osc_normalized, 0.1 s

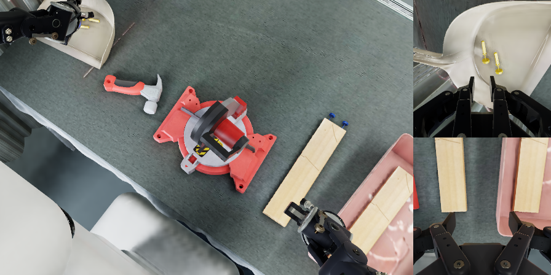R 345 -308 142, 20 -2 -98, -5 -100 1, 76. L 478 455 80, 42 40 -81, -84 -15 -51, 27. Camera 138 -179 1102, 24 16 -96, 56 -83 0

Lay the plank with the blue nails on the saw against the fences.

[0.003, 0.063, -0.056, 0.010, 0.007, 0.013, -0.73, 0.000, 0.000, 0.000, 0.000, 0.000, 0.000, 0.37]
